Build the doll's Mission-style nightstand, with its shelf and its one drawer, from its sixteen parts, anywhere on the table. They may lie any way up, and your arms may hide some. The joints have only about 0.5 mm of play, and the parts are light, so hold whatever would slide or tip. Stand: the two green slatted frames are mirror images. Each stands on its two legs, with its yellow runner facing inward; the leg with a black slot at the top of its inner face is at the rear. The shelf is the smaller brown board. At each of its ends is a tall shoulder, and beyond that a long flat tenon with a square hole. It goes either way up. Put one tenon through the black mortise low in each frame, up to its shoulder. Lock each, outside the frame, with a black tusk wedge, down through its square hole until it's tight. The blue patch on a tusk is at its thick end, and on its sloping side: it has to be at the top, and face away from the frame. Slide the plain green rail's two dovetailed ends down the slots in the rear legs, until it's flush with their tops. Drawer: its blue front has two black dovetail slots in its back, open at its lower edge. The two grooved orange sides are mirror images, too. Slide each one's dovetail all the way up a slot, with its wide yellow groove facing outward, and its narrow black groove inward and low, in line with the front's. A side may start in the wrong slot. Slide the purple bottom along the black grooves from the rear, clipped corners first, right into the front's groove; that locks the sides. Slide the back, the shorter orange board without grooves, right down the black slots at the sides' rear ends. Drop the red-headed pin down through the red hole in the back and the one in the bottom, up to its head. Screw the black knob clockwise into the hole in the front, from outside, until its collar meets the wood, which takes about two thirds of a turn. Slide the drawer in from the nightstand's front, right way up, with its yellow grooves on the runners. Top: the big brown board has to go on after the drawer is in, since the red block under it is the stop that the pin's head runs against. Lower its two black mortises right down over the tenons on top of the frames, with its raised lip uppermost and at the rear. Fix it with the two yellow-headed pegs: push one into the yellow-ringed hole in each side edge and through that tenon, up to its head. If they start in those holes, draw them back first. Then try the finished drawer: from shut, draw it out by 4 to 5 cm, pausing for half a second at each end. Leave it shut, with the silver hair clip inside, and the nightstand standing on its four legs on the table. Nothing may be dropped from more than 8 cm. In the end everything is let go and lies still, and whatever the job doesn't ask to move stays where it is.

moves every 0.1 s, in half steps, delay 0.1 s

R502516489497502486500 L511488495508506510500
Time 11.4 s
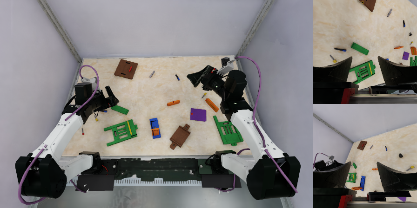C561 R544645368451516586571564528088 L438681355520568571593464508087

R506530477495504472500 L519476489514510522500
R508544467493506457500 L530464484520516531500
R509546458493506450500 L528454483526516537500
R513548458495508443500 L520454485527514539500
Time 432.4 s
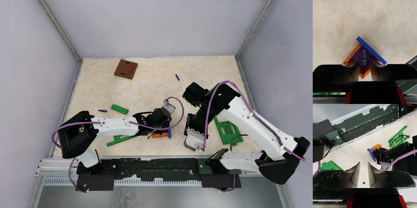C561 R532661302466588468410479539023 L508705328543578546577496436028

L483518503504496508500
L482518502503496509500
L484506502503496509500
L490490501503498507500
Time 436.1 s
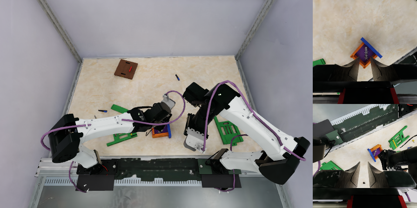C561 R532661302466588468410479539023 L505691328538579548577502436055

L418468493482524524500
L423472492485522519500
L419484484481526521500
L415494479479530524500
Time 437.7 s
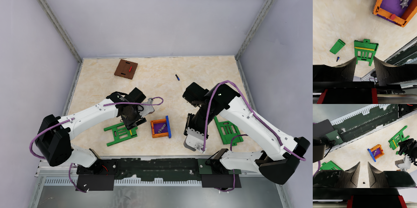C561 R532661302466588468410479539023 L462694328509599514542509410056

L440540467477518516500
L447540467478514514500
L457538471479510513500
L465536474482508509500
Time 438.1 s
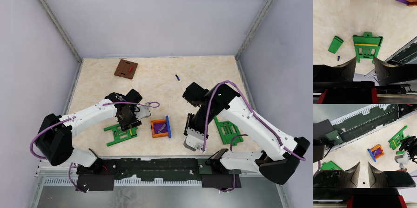C561 R532661302466588468410479539023 L457698327505599509535507407056

L469534474483504508500
L472532477487504506500
L477530480488502504500
L480530484488502504500
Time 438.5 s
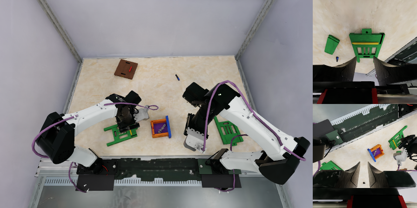C561 R532661302466588468410479539023 L454701326501600505532505405056

L480528484488500504500
L482524483489498502500
L483518482492498502500
L486514481492498502500
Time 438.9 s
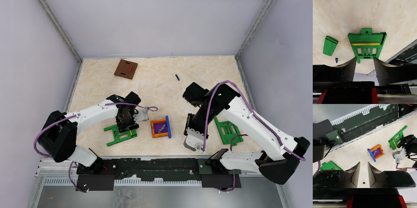C561 R532661302466588468410479539023 L453703326500600504530504405056

L488512482492498502500
L488510482492498502500
L488510482492498502500
L488510485492498502500
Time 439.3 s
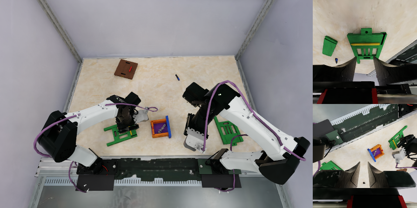C561 R532661302466588468410479539023 L452704325500600503530503405056

L492506487493498500500
L497504491
L499502490
L502502494
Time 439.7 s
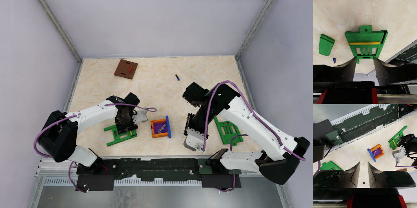C561 R532661302466588468410479539023 L451705324499600502531502405056

L502500497
hold
hold
hold
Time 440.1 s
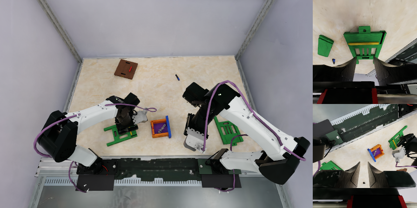C561 R532661302466588468410479539023 L452705324500600501531501405056

hold
L500510500
L500518500
L500526500
L500524500
L506520506
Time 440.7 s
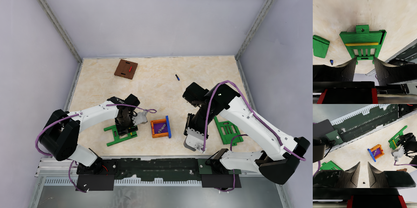C561 R532661302466588468410479539023 L450708322498600498531499405056

L507516507
L509516508
L506516506
L507516507
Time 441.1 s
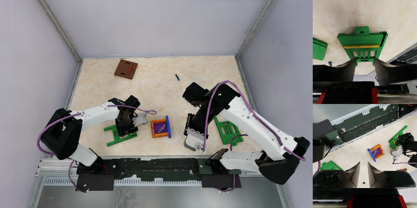C561 R532661302466588468410479539023 L451710322499600498531499405056

L507516504
L507512504
L507508504
L507504507
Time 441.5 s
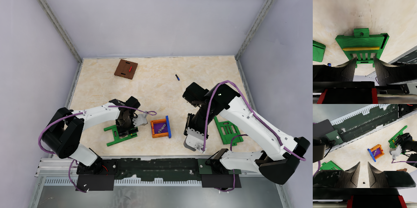C561 R532661302466588468410479539023 L451711322499600499531499405056

L506504506
L504504505
L503502502
hold
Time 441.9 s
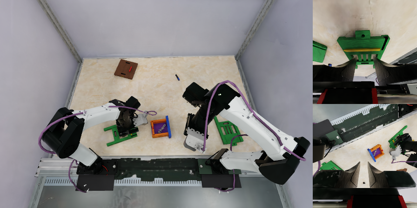C561 R532661302466588469410479539023 L451712323500600500531500405056

hold
hold
hold
L498500499499500502477
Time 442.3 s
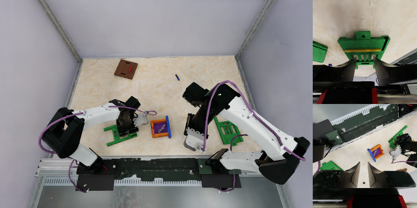C561 R532661302466588469410479539023 L451712323500600500531500405056

L498500499499500502477
L498500499500500500482
L500498500500500500489
L500500500500500500489
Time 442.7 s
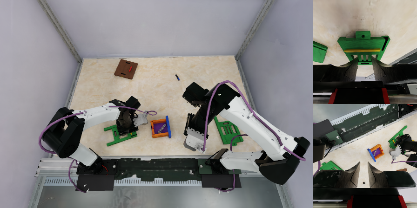C561 R532661302466588469410479539023 L451712323500600500531500405044

L500500500500500500489
L498482499
L498464499
L498446499
L501430503
L503436507
L504450508
L502468501
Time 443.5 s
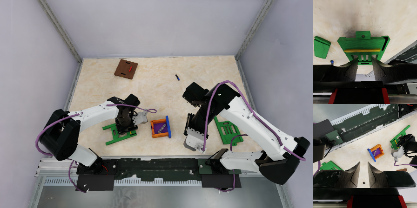C561 R532661302466588469410479539023 L451706323500600500531500405044

L500476500
L504476505
L506476506
L506478509
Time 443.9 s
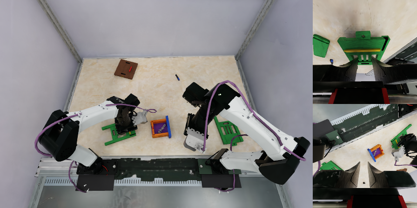C561 R532661302466588469410479539023 L451706323499600499531499405044

L506484506
L502492504
hold
hold
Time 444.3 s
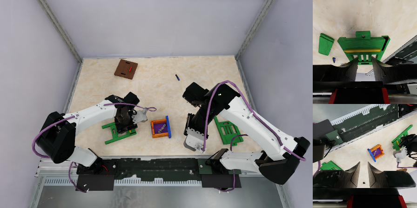C561 R532661302466588469410479539023 L451703324500600501531501405044

hold
hold
R499488516500510507506 L509480504500510500490
R496476531499518516506 L516458506500520500490
R490476544497528527505 L527446511502536501490
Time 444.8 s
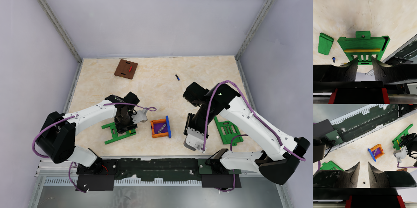C561 R533661303464588470412479543029 L452701324500600501530501405044

R478476548494530537500 L531448511501548503490
R465484549496528545500 L527458506497554505490
R458490549495526550500 L526466505496558507490
R455498549496522553500 L524474507494558508490
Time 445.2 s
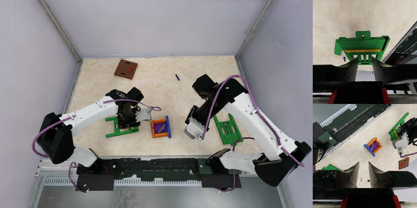C561 R533660311450583476424470557029 L458693327503600503512503401044

R450498553498520557500 L526482508494560508490
R447498558500518560500 L526484508494562508490
R444498561503514564500 L528484509497562508490
R442494565508508568500 L529484510497562508490
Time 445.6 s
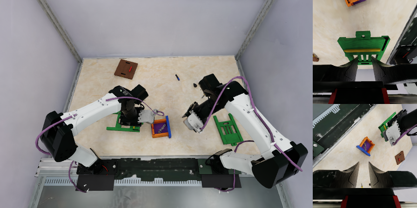C561 R530663318431570482440458568029 L462688329502600503486503401044

R441494566509504569500 L531486511497562508490
R439494570515498568500 L532488514497562508490
R438498571520494567500 L532490514497562508490
R440496571527488564500 L532490514497562508490
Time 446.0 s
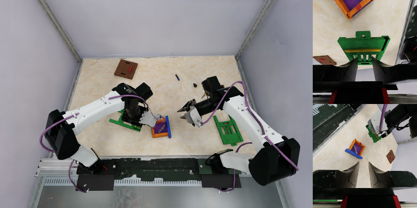C561 R523668328413547488458441570029 L468683331503600503457504410044

R443492568533484563500 L533492512497562508490
R447488565539482560500 L533492512497562508490
R449488558544480556500 L533492512497564508490
R452486550550478551500 L533494512497564508490
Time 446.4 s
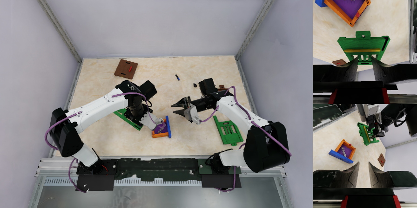C561 R517672337405528488471426560029 L473680334503600503435504424044

R454484546554478548500 L534494513497564508490
R459484540558478543500 L535496512497564508490
R463486533558478539500 L535496512497564508490
R465482527559478535500 L534496511497562508490
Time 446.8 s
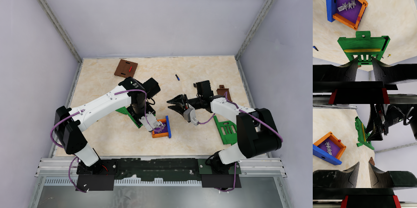C561 R513674344402515487480412544029 L478677336503600503419504441044

R464482522560478533500 L532496510497560508490
R464486514555478530500 L529500507497554508490
R464490510550480526500 L526504505496550509490
R463490509539480524500 L517510499496536509490
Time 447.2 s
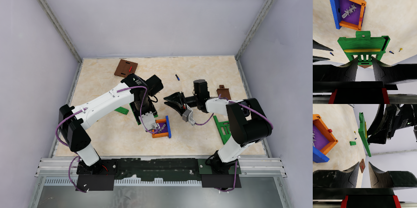C561 R508676350402507483490402518029 L483674339503600503406504465044

R465490505533482519500 L511512498496524507490
R470490502522484514500 L505514496496516507490
R473486497517488511500 L502514497497510505490
R474484495512490511500 L502514497497508505490
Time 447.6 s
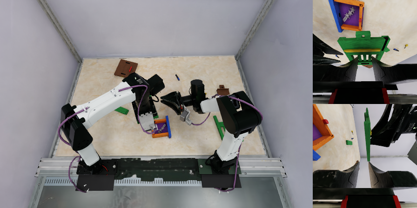C561 R504677352402503479496400506029 L484674339502600502404503473044

R472488495511490509500 L504514498497506505490
R473494494507490507500 L502514497497506505490
R474496492506492506500 L502510497498504503490
R477492492505492503500 L501504498
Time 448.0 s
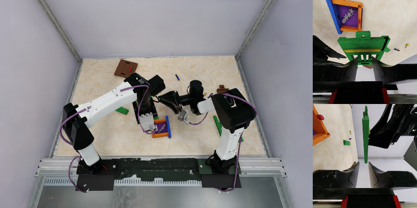C561 R502676352403501477499400503029 L485676339501600501403501475044

R483492493505494503500
R486494496
R489494498
R489496498
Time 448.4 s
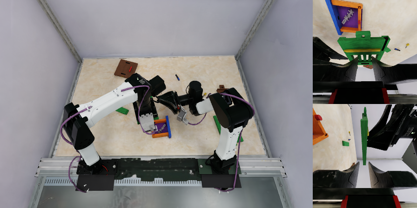C561 R500676352403500476500400501029 L485676339500600501403500476044

R489498498
R489500498
R491500499
R494496501
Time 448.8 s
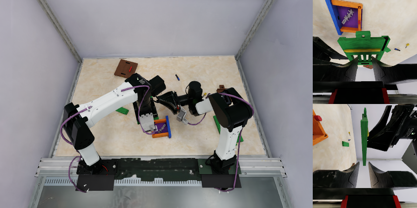C561 R499676351403500475500400501029 L485676339500600501403500476044

R499494502
R500496500
hold
hold
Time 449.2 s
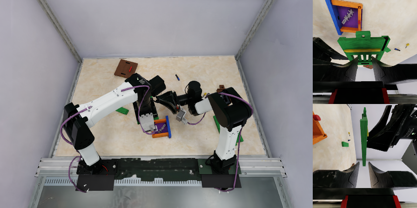C561 R499675351403500474500400500029 L485676339500600501403500476044

hold
R489498498
R479498496
R474498495
R480500501
R483502508499506497500
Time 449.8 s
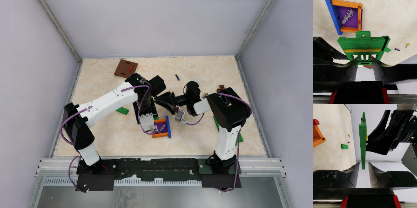C561 R496675349404499471501400500029 L485676339500600501403500476044

R485502512499508497500
R482502509499508497500
R481502507501508498500
R483500508503508499500
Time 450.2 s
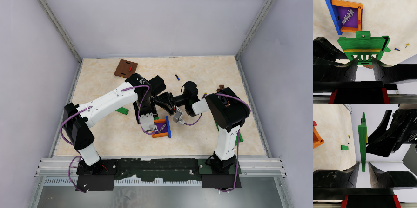C561 R494675349404500471500400501029 L485676339500600501403500476044

R489500509503508499500
R494500513503508499500
R497500512503508499500
R498500513503508499500
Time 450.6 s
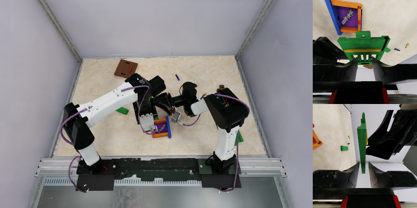C561 R492675348404500471500400501029 L485676339500600501403500476044

R497500512503508499500
R498500511503508499500
R499500509501506498500
R498500506
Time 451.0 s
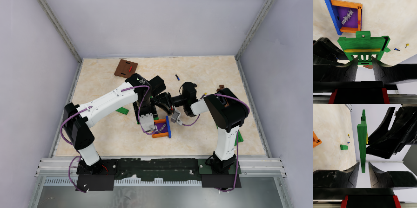C561 R492675349404501474499400500029 L485676339500600501403500476044

hold
R502494501
R501494498
R501492498
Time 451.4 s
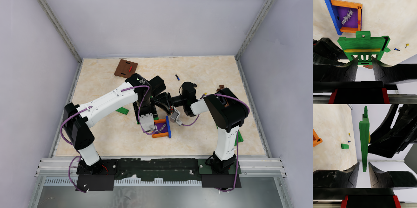C561 R492676350403502475498400501029 L485676339500600501403500476044

R501492498
R501492498
R501492498
R501492498
R501496498
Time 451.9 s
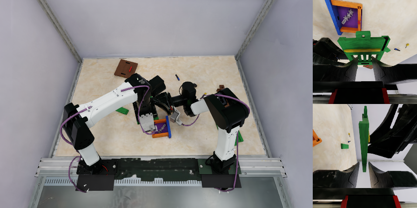C561 R492676350403501475498400500029 L485676339500600501403500476044

hold
hold
hold
R501502498499498502476
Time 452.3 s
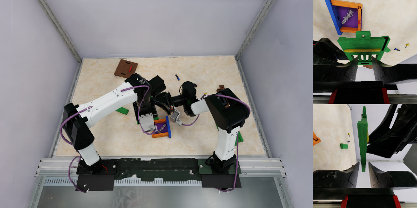C561 R492675350403501475499400500029 L485676339500600501403500476044

R501500498499500502476
R501502498500500500484
R501504498500498500493
R501506498498498499493
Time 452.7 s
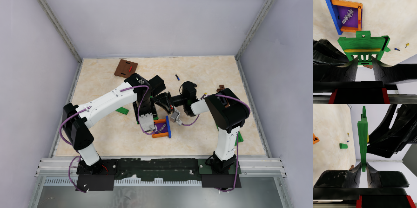C561 R492675350403501475499400499014 L485676339501600501403501476044

R501506498498498499493 L500504500
R501506498
R501506498
R501506498
R501504498
R501504498
R501504498
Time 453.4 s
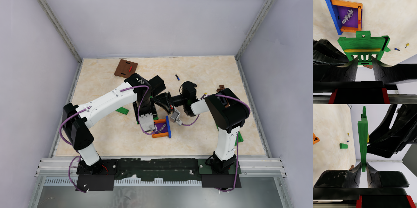C561 R492675350403501475499400499014 L485676339501600501403501476044

hold
hold
hold
hold
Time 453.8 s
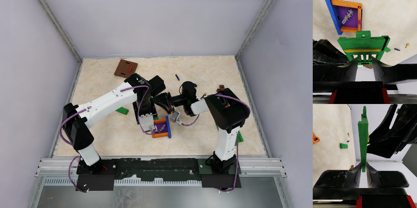C561 R492675350403501475499400499014 L485676339501600501403501476044

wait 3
L500502500499500502515
L500502500499500502515
L500500500499500502513
R498498506 L500500500
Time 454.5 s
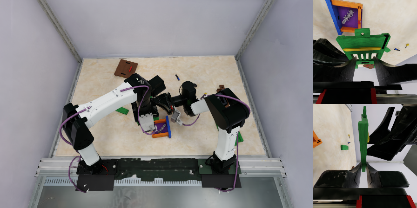C561 R492675349404501472499400501014 L485676339501600501403501476058

R499498509502506501490
R499498509503506502490
R499498509503506502490
R499498509503506502490 L502472501
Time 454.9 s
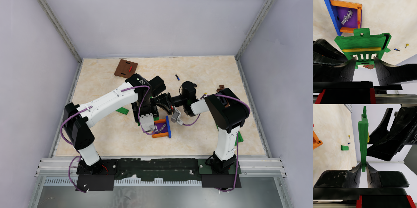C561 R492675349404501472499400501014 L484677338500600500403500476058

R500498507502506501490 L503450502
R499498504 L503432502504500498500
L495428497
L489454491
